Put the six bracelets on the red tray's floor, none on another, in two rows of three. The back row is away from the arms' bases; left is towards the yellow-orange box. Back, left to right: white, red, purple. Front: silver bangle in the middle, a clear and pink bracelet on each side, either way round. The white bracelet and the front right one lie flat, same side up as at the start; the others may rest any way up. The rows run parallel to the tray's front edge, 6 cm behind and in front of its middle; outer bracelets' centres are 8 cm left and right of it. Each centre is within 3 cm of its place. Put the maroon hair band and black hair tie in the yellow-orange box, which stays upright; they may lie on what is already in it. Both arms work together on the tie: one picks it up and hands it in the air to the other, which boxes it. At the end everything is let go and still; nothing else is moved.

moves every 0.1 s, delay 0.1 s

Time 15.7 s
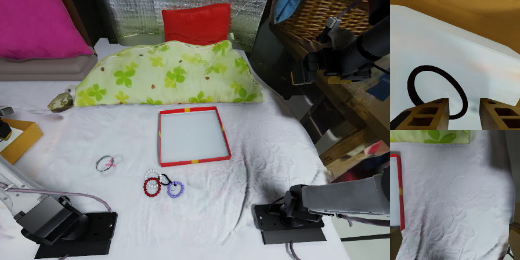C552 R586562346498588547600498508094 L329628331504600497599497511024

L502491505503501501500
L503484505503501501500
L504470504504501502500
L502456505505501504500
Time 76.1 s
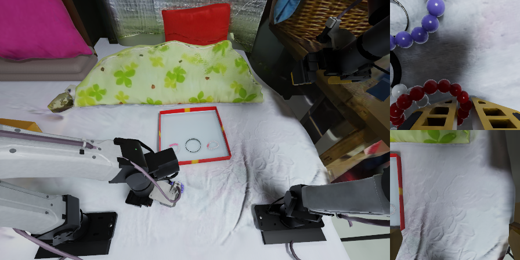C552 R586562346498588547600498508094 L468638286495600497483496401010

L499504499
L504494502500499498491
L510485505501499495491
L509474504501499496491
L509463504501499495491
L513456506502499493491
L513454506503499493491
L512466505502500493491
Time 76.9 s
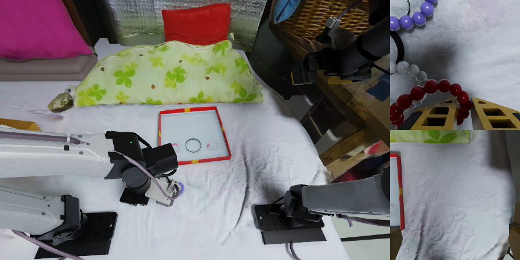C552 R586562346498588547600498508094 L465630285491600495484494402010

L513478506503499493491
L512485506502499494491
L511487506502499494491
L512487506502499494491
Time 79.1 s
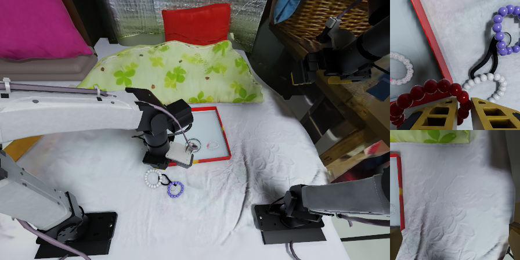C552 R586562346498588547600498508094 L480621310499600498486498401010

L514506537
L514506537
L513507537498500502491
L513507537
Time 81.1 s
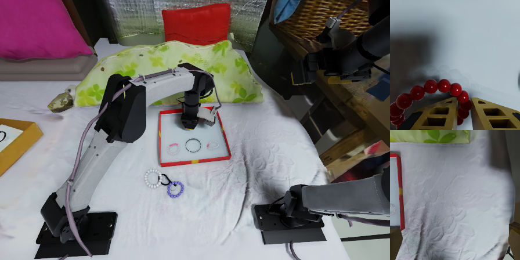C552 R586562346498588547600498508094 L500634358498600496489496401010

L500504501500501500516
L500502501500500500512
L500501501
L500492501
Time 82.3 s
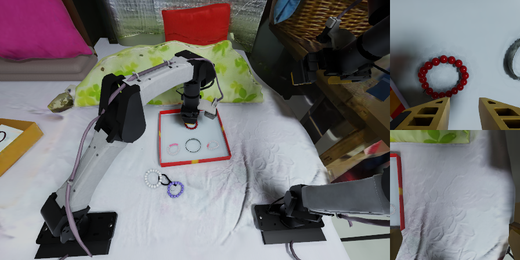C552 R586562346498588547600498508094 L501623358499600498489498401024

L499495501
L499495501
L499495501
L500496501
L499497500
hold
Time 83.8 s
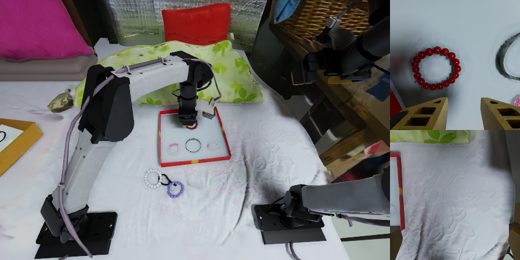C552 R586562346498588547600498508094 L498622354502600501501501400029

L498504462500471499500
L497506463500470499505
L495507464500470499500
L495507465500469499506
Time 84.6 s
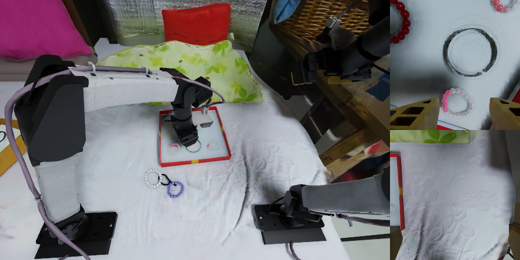C552 R586562346498588547600498508094 L496622332505600506551503414044

L493507466501468499500
L493508467501468499505
L493508467501468499500
L493508468502468499506
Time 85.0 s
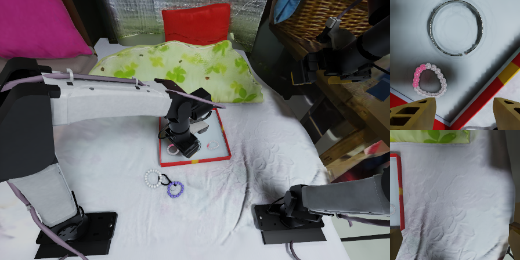C552 R586562346498588547600498508094 L495622321505599509573503432050

L492508468502468499500
L492509468502468499506
L491509468502468499500
L491509469502468499505
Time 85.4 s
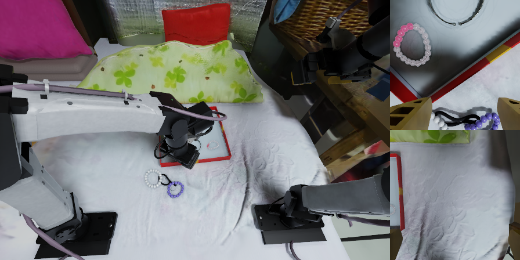C552 R586562346498588547600498508094 L494622311504599512589502454057

L491509469503467499500
L492508472503469499506
L492508475503472500500
L491508480502475500500
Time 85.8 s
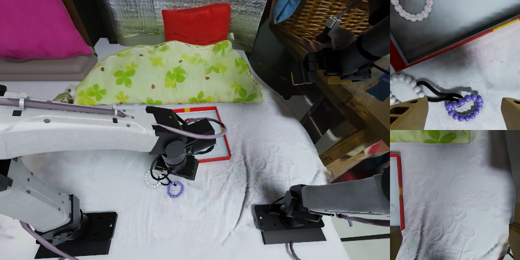C552 R586562346498588547600498508094 L494622301503599515598500480064

L491509487502482501500
L491509489502485502500
L491509489502487503500
L491508488501488503500
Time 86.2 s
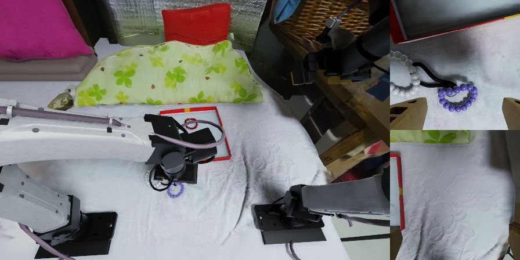C552 R586562346498588547600498508094 L494623297503599517600498497065

L491508489501488503500
L491508489502489503500
L490509488502490503500
L490508490502491503500
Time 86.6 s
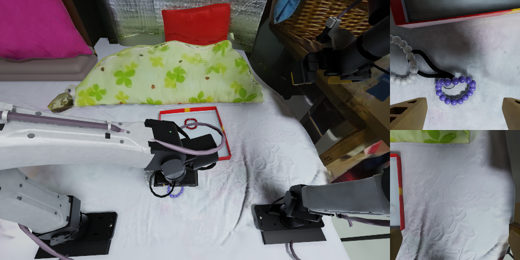C552 R586562346498588547600498508094 L494623294502598517600497506065

L491508494501493503500
L492508496501496503500
L491508497501497504500
L491508497501498504500
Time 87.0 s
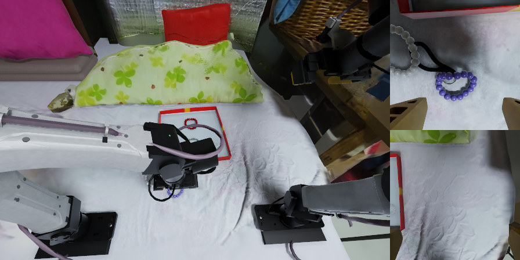C552 R586562346498588547600498508094 L494623293502598518599496512065

L492508497501499504500
L494506498501499503500
L496504499
L498503500
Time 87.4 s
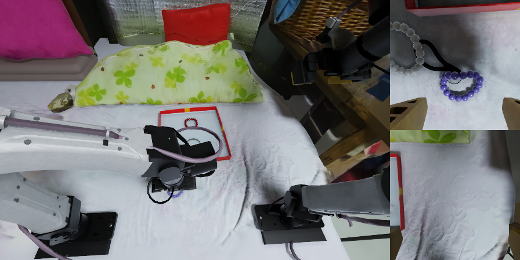C552 R586562346498588547600498508094 L492624292500598518599498513065

L499503500
L500502500
L500502499
L500502499
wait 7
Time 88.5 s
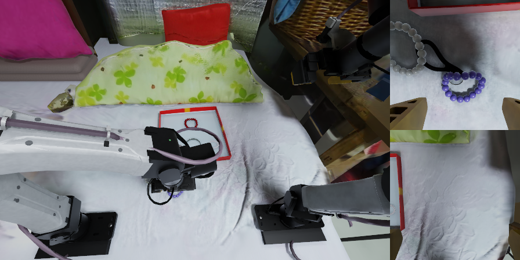C552 R586562346498588547600498508094 L492624292499598519599499513065

hold
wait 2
L500512499
L501525497
L500531497
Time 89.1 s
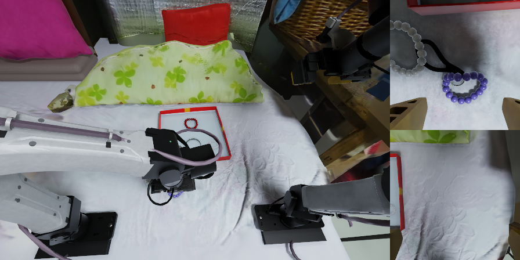C552 R586562346498588547600498508094 L491627292499598519599499513065

L499529498
L499523499500500501500
L499519499499500502500
L499512500
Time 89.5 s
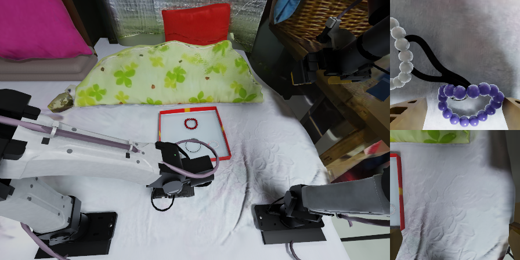C552 R586562346498588547600498508094 L490637291497598518599501513065

L500507500
L500506500
L500506500
L499507500500500501460
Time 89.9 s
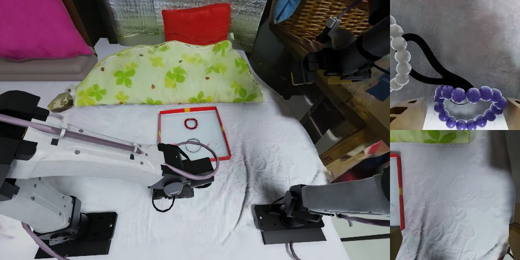C552 R586562346498588547600498508094 L490638291496598518599502512065

L500507500500500501460
L497507500499500502460
L497507500499500502460
L497507500499500502460
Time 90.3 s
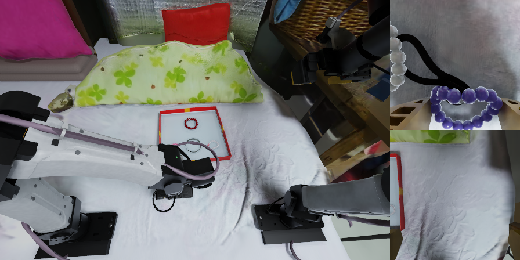C552 R586562346498588547600498508094 L491638291497598519599501512055

L497507500
L502496501500500499490
L508485503501500496490
L507475503501500497490
L507464503501500496490
L509455503501500495490
L513450504502500493490
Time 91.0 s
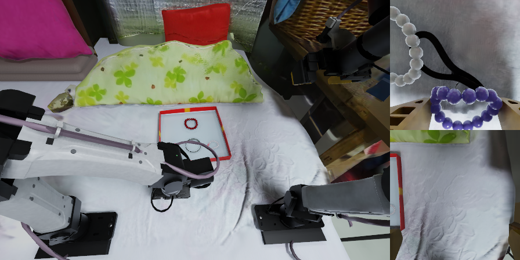C552 R586562346498588547600498508094 L488635290491598517599507512055

L516460505502500491490
L516472506502500491490
L514480505502500492490
L513481505502500493490
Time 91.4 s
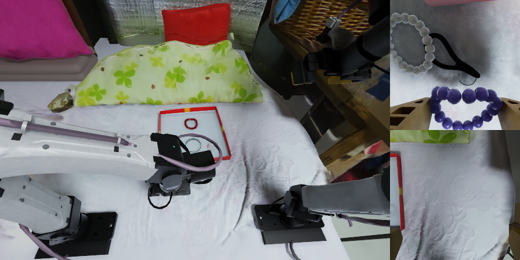C552 R586562346498588547600498508094 L488628290492598517599506512055

L514481505502500493490
L514481505502500493490
L512484504502500493490
L506490503501500496490
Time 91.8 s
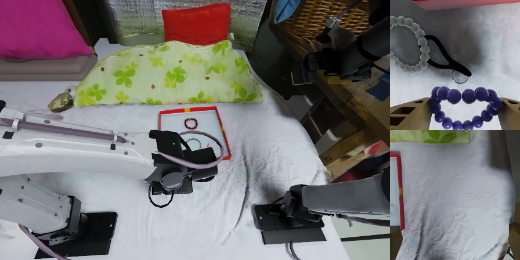C552 R586562346498588547600498508094 L491625291496598518599502512055

L502496501
hold
hold
hold
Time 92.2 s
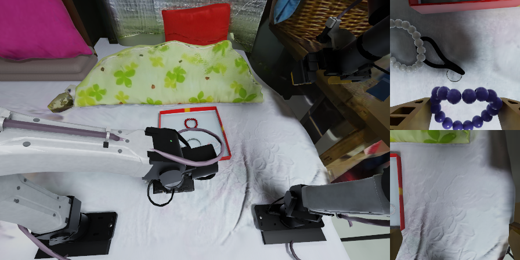C552 R586562346498588547600498508094 L492623291498598519599499512055

L505500512501504500490
L510499523502508499490
L513500534502511500490
L514504539503514501490
L514507541503517503490
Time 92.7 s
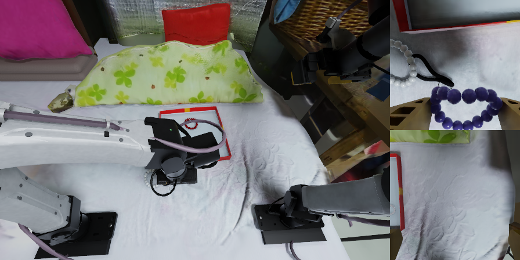C552 R586562346498588547600498508094 L495621298503598521600496507055

L514508540503518504490
L515507541503519503490
L515507541503519503490
L515507541502519503490
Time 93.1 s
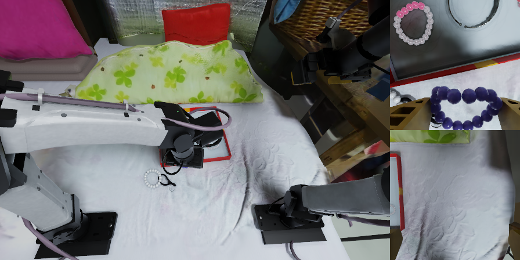C552 R586562346498588547600498508094 L500621311507597524600495492055

L516508540502519503490
L517509539502519502490
L516509538502518502490
L516509539501518502490
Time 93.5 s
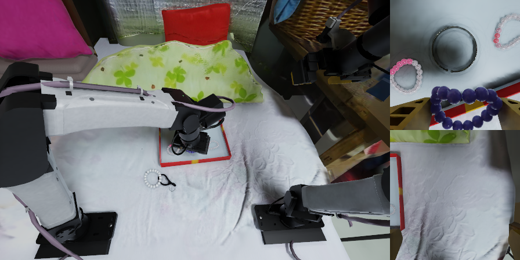C552 R586562346498588547600498508094 L506620325511596526597495476055

L517510539501518502490
L517511539501519501490
L517511539501519501490
L518511539501519501490
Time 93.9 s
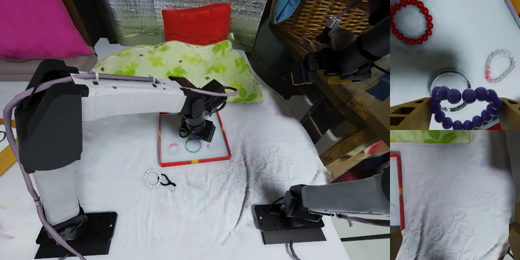C552 R586562346498588547600498508094 L511620338516595527592496461055

L518511539501518501490
L517513537501518502490
L516513537501518502490
L514521536500518502490
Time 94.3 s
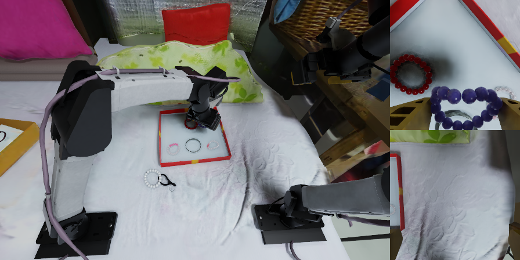C552 R586562346498588547600498508094 L517619352521593528585497447055

L512528536499518503490
L507542527498517503490
L504553519497517503490
L502547509497514503490
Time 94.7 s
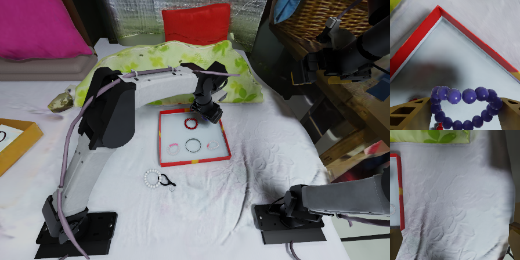C552 R586562346498588547600498508094 L520624363524593527576500435055

L500546503497510502490
L499544500497507501490
L495539496496505502490
L490540492493503504490
